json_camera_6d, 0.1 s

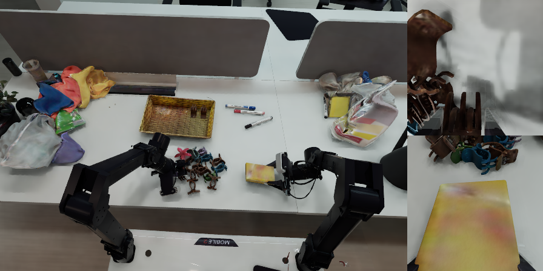R 236 149 926, -89 15 43, 13 -82 56, 61. L -84 152 941, 50 43 76, -87 26 42, 26. Camera 896, 1 -56 -83
{"right": {"position": [0.236, 0.149, 0.926], "rotation": [-0.433, -0.550, -0.714, 0.128, -0.822, 0.555], "gripper": 0.061}, "left": {"position": [-0.084, 0.152, 0.941], "rotation": [0.019, 0.866, -0.499, -0.868, 0.262, 0.422], "gripper": 0.026}}

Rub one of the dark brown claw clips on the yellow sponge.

{"right": {"position": [0.233, 0.147, 0.921], "rotation": [-0.401, -0.567, -0.719, 0.127, -0.812, 0.570], "gripper": 0.021}, "left": {"position": [-0.084, 0.133, 0.913], "rotation": [0.019, 0.869, -0.495, -0.867, 0.261, 0.425], "gripper": 0.021}}
